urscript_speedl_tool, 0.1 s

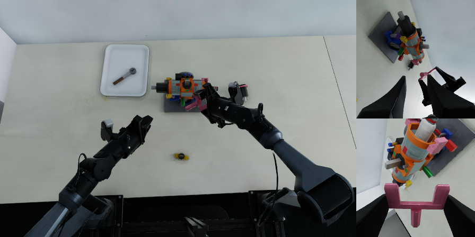R 89 779 340, -53 69 50, 38 71 -59, 70. L -89 744 254, 48 44 76, 25 -90 36, 32. Camera 993, 1 94 34, 100 -1 0

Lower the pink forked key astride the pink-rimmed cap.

speedl(in_tool([-0.074, -0.055, 0.017, 0.18, -0.07, -0.33]), a=5) # right
rq_move(182) # right
speedl(in_tool([-0.031, 0.051, 0.027, 0.20, -0.10, -1.28]), a=5) # left
rq_move(173) # left
